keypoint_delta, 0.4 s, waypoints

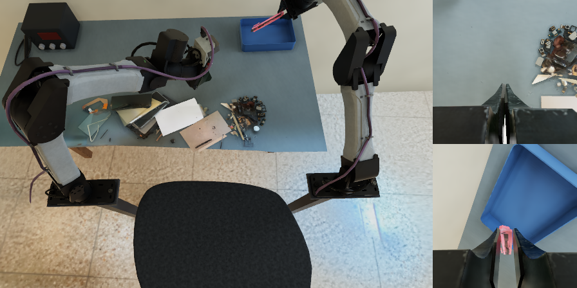R 226 660 747, -8 84 54, 43 52 -74, 15. L -32 677 496, 71 54 45, 54 0 -84, 0. Camera 780, -1 93 36, 100 1 0

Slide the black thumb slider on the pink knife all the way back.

R504492503494505491481490515
